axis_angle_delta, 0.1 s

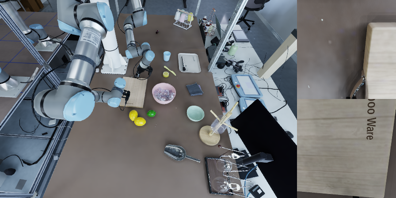R 85 -472 24, -34 15 -93, -9 -99 -12, 0. L 232 -174 18, -47 3 -88, -6 -100 0, 6. Camera 421 -1127 1002, -4 57 -82, 100 7 0

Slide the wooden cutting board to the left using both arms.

right position: 0.3 1.8 0.1; rotation: 0.01 0.00 -1.00 3.4
left position: 1.9 0.6 0.2; rotation: 0.00 0.04 -1.00 3.4; gripper: 0.0
